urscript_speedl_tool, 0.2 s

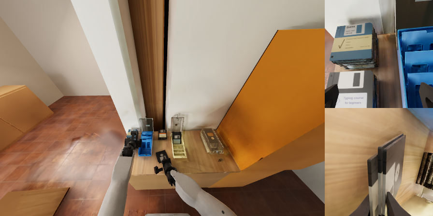R 22 848 318, -23 66 71, -20 -75 63, 17. L -244 738 445, -9 61 79, 99 14 0, 89. Base. Camera 883, 0 64 77, 100 0 0

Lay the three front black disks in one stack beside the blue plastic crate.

speedl(in_tool([0.003, 0.016, -0.001, -0.04, 0.00, -0.02]), a=5) # right
rq_move(223) # right
speedl(in_tool([0.000, 0.000, 0.000, 0.00, 0.00, 0.00]), a=5) # left
rq_move(3) # left
set_base([0.000, 0.000, 0.00])
